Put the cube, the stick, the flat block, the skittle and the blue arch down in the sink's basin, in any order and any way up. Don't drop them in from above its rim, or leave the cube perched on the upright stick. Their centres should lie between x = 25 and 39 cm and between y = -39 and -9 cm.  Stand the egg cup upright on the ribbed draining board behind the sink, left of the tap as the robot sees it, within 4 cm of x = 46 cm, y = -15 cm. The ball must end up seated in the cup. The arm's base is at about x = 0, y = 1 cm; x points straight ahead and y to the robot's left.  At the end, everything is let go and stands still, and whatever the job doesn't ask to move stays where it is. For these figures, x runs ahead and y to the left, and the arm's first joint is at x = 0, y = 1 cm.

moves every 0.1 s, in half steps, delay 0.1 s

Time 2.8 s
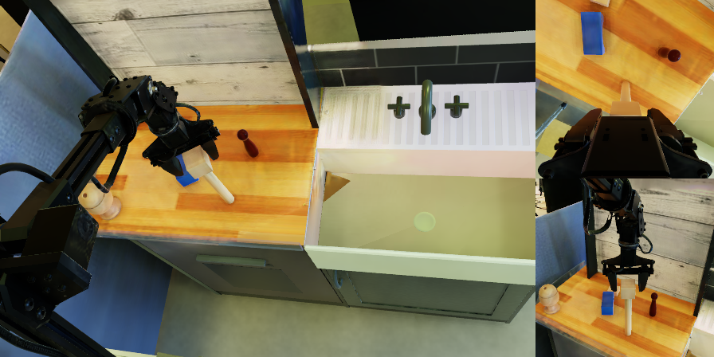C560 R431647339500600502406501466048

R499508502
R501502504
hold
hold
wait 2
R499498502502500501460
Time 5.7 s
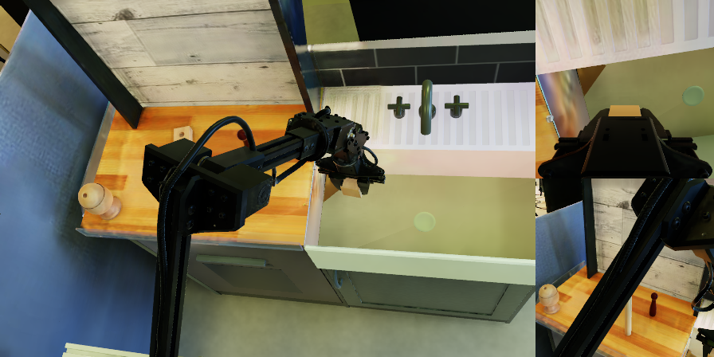C560 R482685339501600501406501533029

R504568499499512502490
R502554501500510500490
R501544503500506500490
R501528503
R501518503
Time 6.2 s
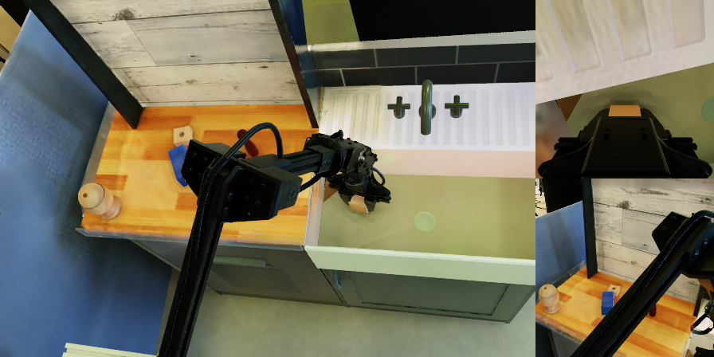C560 R482700338501600500408501540029

R502506505
R502502505
R502498507
R502498505
R502498505
R502498505
R501498504
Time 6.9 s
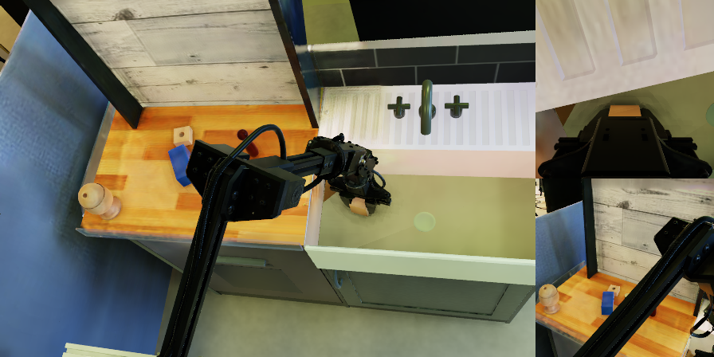C560 R483702338501600500408501540029

R501498504
hold
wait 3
R500500500500500500514
R500500500500500500513
R498488499500500500510
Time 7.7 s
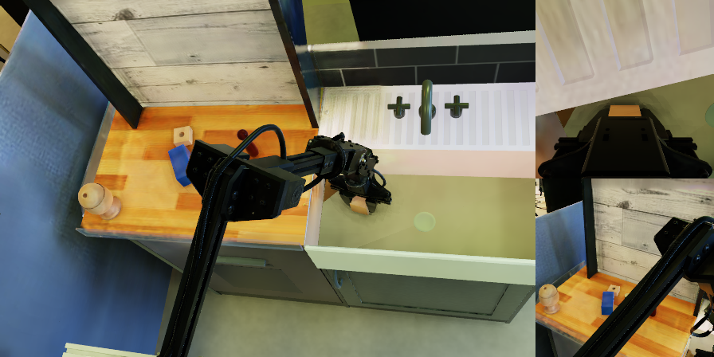C560 R483701339501600500409501541034

R498474499
R498440499500498500500
R496408499500494500500
R481382500500488500500
R465368498500482500500
